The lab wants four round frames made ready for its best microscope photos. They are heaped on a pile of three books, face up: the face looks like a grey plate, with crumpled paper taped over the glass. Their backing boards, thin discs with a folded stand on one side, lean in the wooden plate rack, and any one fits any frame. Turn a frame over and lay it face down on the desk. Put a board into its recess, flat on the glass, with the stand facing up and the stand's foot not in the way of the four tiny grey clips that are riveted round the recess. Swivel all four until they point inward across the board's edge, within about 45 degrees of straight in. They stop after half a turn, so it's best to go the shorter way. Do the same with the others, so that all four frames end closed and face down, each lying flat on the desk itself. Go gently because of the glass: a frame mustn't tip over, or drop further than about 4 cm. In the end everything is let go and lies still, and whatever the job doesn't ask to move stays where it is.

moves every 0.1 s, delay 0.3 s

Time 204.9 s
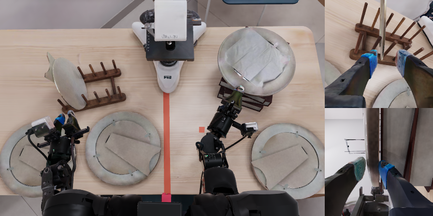C570 R554720347550499587501600501019e531686258 L426716327492533594592466520023e441681228

R500489497
R499489496
R498487497
R497486498503500499490
R498488499503500499490
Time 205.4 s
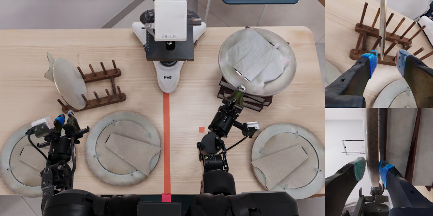C570 R555719346550502587499600498019e530686256 L426716327492533594592466520023e441681228

R498490501503499498490
R499491502504499498490
R499491502504499498490
R499491502504499498490
R499491502503499498490
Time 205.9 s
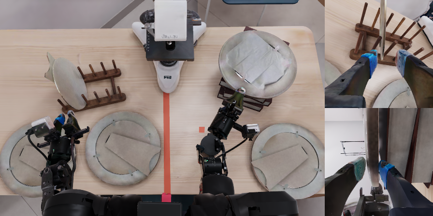C570 R554719344551503586499600497019e529686253 L426716327492533594592466520023e441681228

R499491502503499498490
R499492502503500499490
R499493502
R500496502
R501497502
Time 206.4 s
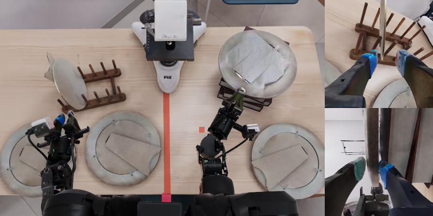C570 R554718344550501586500600498019e529686253 L426716327492533594592466520023e441681228

R500498501
hold
hold
hold
hold
